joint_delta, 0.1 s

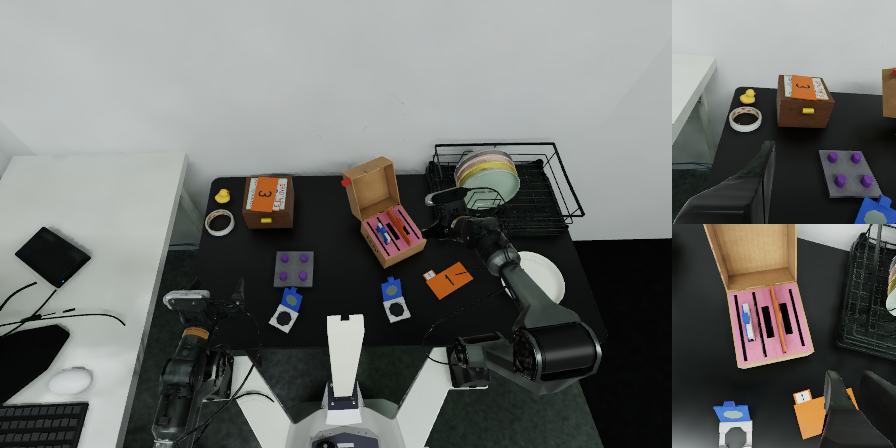R joints 6 69 -41 2 30 -10, 306 -266 260, 57 8 -82, 21 -98 6, 15. L joints -7 0 1 0 20 -9, 175 276 254, 94 -12 -32, -10 -99 9, 100. Camera -167 10 1078, 51 -2 -86, -5 -100 -1

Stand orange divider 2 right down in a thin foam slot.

R520624418508516472499
